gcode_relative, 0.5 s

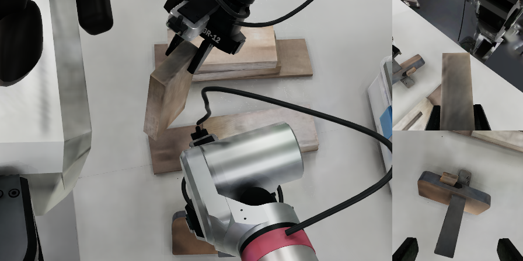R 246 -130 170, 2 0 -100, 98 21 2, 85. L 224 103 252, -58 -43 -70, -66 74 9, 28. Camera 161 -311 988, 7 37 -93, 98 -19 0

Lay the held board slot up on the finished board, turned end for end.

T1 G91 G1 X15.0 Y15.3 Z28.2 A-0.9 B-0.8 C40.4 S85.8
T2 G91 G1 X30.2 Y10.5 Z-9.3 A8.6 B21.4 C30.2 S13.0
